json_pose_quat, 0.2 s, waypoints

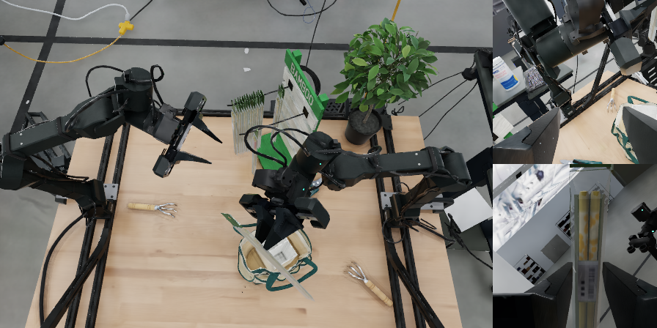R -173 -29 433, -88 46 9, 27 66 -70, 21. L 20 80 411, -37 -90 -21, -81 43 -40, 44. Camera -292 1 1032, 42 1 -91, 3 -100 0
{"right": {"position": [-0.173, -0.029, 0.433], "rotation": [0.729, -0.399, -0.546, 0.111], "gripper": 0.021}, "left": {"position": [0.020, 0.080, 0.411], "rotation": [0.437, 0.288, -0.724, 0.450], "gripper": 0.044}}

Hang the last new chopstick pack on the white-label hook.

{"right": {"position": [-0.183, -0.020, 0.443], "rotation": [0.729, -0.383, -0.527, 0.211], "gripper": 0.009}, "left": {"position": [-0.035, 0.080, 0.439], "rotation": [0.480, 0.109, -0.746, 0.449], "gripper": 0.046}}
